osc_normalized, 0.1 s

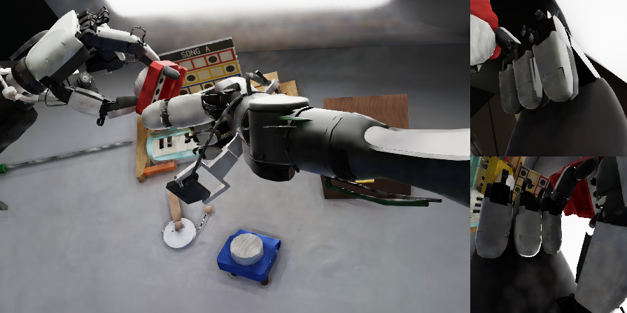R 442 100 205, 27 92 29, -74 1 67, 23, tips 39 99 69, 42 50 74, 22 76 5, 36 77 -8, 48 76 -26. L 486 130 222, -31 -92 -25, 62 -40 68, 42, tips 37 -100 66, 37 -31 69, 23 -70 6, 37 -68 -8, 51 -65 -21. Camera 6 -211 719, 56 29 -77, 20 -96 -22

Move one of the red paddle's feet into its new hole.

[-0.015, -0.073, 0.001, 0.013, 0.002, 0.002, 0.34, 0.000, 0.000, 0.000, 0.000, 0.000, 0.000, 0.000, 0.000, 0.000, 0.000, 0.000, 0.000, 0.000, 0.000, 0.000, 0.000, 0.000, 0.000, 0.000, 0.000, 0.000, 1.00, 0.000, 0.000, 0.000, 0.000, 0.000, 0.000, 0.000, 0.000, 0.000, 0.000, 0.000, 0.000, 0.000, 0.000, 0.000]
